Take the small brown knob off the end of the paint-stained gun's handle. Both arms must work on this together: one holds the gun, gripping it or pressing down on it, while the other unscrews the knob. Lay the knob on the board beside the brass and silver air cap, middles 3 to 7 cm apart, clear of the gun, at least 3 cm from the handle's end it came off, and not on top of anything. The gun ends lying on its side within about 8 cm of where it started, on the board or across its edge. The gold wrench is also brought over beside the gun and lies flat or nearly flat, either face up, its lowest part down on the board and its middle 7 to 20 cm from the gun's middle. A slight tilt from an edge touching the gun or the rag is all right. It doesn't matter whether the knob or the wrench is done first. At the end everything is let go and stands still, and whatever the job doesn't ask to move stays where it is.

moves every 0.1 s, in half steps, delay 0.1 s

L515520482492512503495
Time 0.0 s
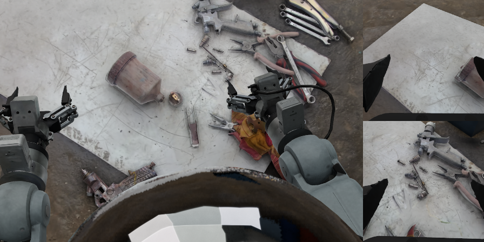C579 R543780335471559575594502535092e596699202 L437746318493555583600501507093e447696165

L527542463483526504500
L518534470487520504500
L519536468485518504495
L532546460481526503500e429474500
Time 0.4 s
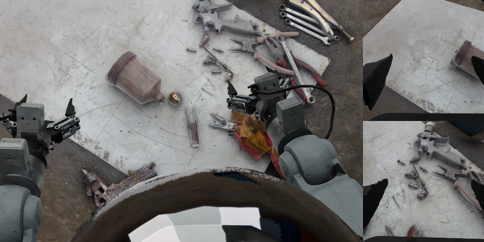C579 R543780335471559575594502535092e596699202 L441752313503562579600504493088e438693164

L518534470487520504500e439478502
L519536468485520504495
L532544460481526503500
L518534472487518504500
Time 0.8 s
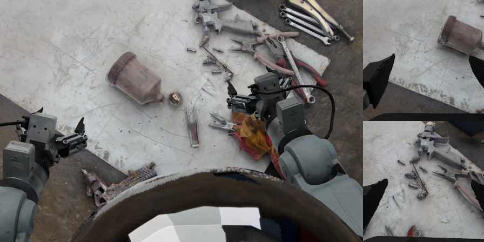C579 R543780335471559575594502535092e596699202 L446760306514570570597504477083e427689165

L520534473488518502495
L530544462483526504500e436478527
L514534472487520504500e444480524
L516534470487520504495
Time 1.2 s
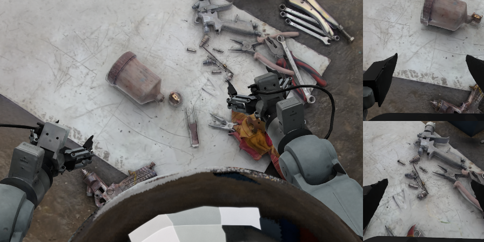C579 R543780335471559575594502535092e596699202 L451767299522577560592504462078e418686168

L528544461481526505500
L518534472485518504500
L518532474488518502495
L526544459483526504495e457488544
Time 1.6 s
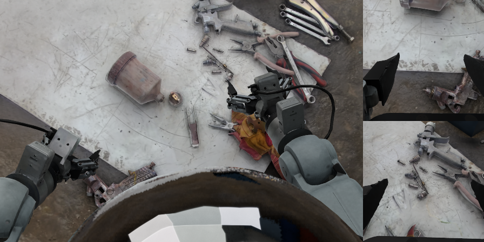C579 R543780335471559575594502535092e596699202 L456774293528583548585501448073e411684174

L516534470487520504500e462488539
L516534472487520504495
L528544461483526506500
L516534472487518504500
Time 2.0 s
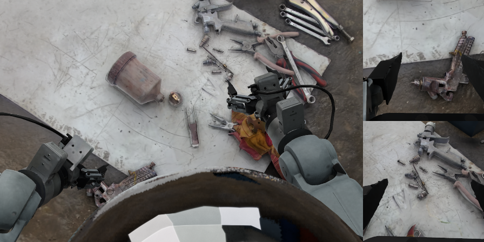C579 R543780335471559575594502535092e596699202 L460780287532588536577498437068e405683181

L514530474488516502495
L516536470485520504500
L518536472487520504500
L508520485493510503500e490500529
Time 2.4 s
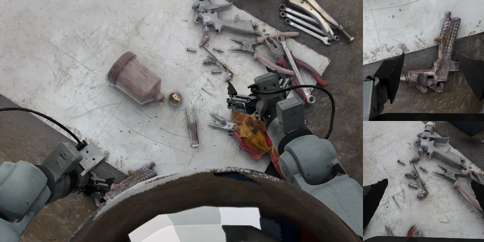C579 R543780335471559575594502535092e596699202 L465788280534592520566492425062e403684189

L506516487494508501500e490498525
L506518485492510503500
L508518487493510503500
L510514489496508501500
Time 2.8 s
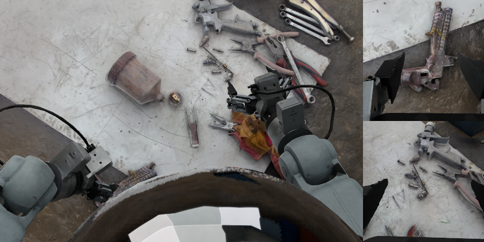C579 R543780335471559575594502535092e596699202 L466792277534593513560489421062e401685194

L506512489496506501500
L505510491496506501500
L505510491496506501500
L505512493496506501500
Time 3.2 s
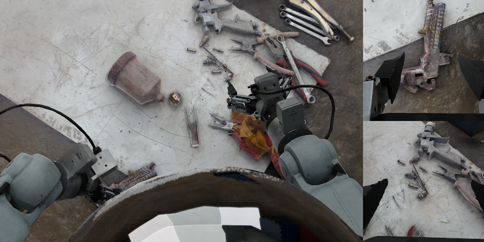C579 R543780335471559575594502535092e596699202 L468794275533594509557488418062e402685197

L503508494496504501500
L500504498
hold
hold
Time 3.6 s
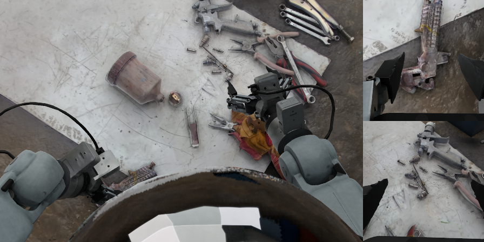C579 R543780335471559575594502535092e596699202 L469795274533594506555486418062e402686198

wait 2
L508530497510502503493
L517554494517502506493
L521556481514500504495
L514546488510500503500
L507540497508500503500
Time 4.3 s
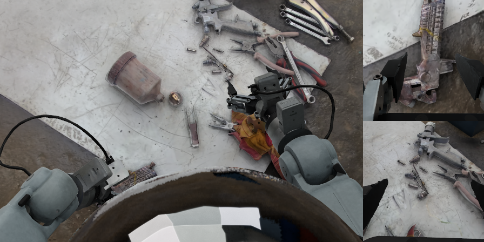C579 R543780335471559575594502535092e596699202 L472803273530594515554496416056e406689195

L510536497506500503500
L505524495
L505518497
L504518501
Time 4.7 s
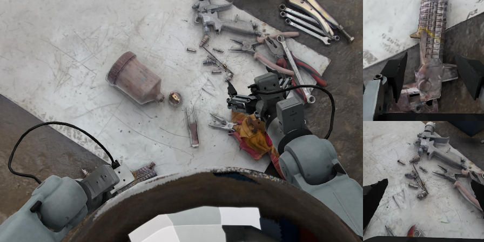C579 R543780335471559575594502535092e596699202 L473810273528594519554500416056e410692194

L504516503
L503514507
L501510504
L502510502502500500494
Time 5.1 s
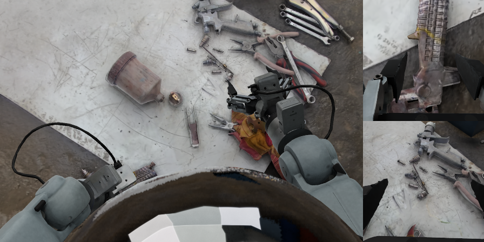C579 R543780335471559575594502535092e596699202 L474813274528594519554500416056e411693195

L501512504502500500494
L504512503
L502506502500500500460
L500500502500500500460
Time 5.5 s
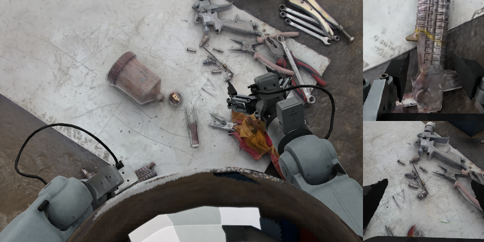C579 R543780335471559575594502535092e596699202 L474815274528594519554501416045e413694196

L500500502500500500460
L500500502500500500467
L500500502500500500467
L500500502500500500467
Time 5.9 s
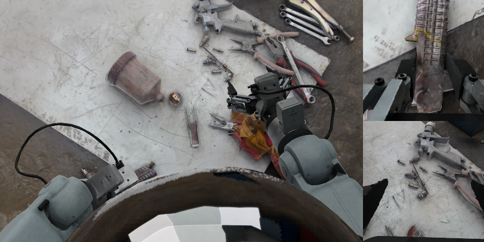C579 R543780335471559575594502535092e596699202 L474815274528594519554501416033e413694196

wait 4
R488494486489504509494 L500472500505504497490
R476488472477508519494 L500444500511508495490
R468478469475510523489 L503434507515512494490
R470478471475512521492e501496494 L510436512515514492490
R470478471475512523489e510496501 L508450517518514490490
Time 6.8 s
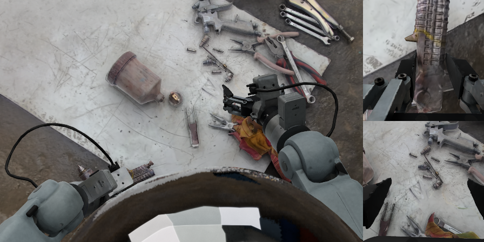C579 R538779330468567566594519527084e594699199 L474806275532592523549505413033e407689193

R470480469475508521492 L503462519518514490490
R472480470475510521489 L499474518515514492490
R472480470475512521492e496502499 L501476522515514494490
R472480470475512521489e505500505 L501480524517514494490
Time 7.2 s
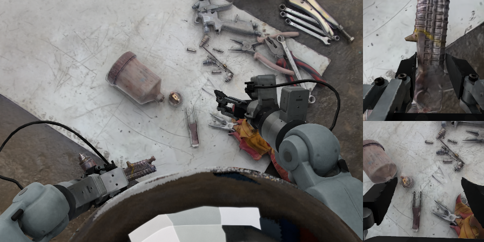C579 R533776324462573556592536516073e593699199 L474800278539587529542512410033e402685192

R474482470475508519493 L499482524517514492490
R469480473475510521490 L497486524515514492490
R471478476475512523493e544494528 L494488525517512494490
R474482472475508521489e550490529 L496488526517512492490
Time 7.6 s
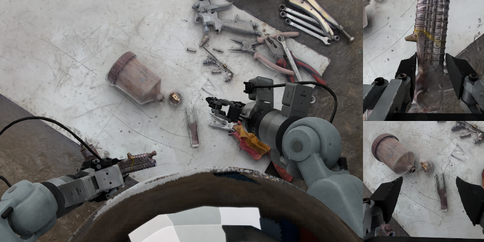C579 R526772316453577543584554497060e594699200 L475796283548580536532522408033e400683193

R476484472475508519492 L497490524515514492490
R472482472475508519489 L492490525517514494490
R472482472475510519492e516498512 L494488525517514494490
R474482472475510519489e516496512 L497488524515514492490
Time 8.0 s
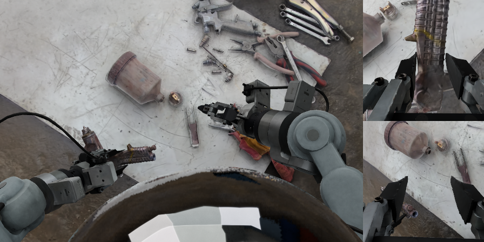C579 R520770309444576533575563481050e599698203 L474794288555573539525530408033e399683195

R474484470475510521493 L496488528515512492490
R474484472475510521490 L496488528517512494490
R474486472473510520493e520494513 L498488526517512492490
R470492471473510520490e535490523 L498488526515512492490
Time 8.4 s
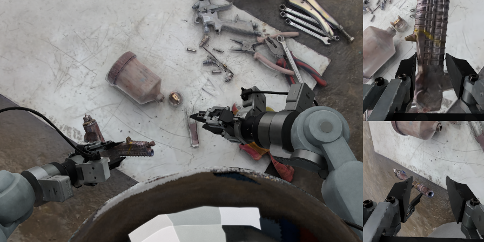C579 R513765302433571522561569461037e600698204 L474791293564565541517541410033e399684199

R473500474475510519493 L496488526515514492490
R463508477473510520491 L498486528517514492490
R458514484473510518494e512504532 L496490528517512494490
R473512494484506510500e533494539 L498494516509506495490
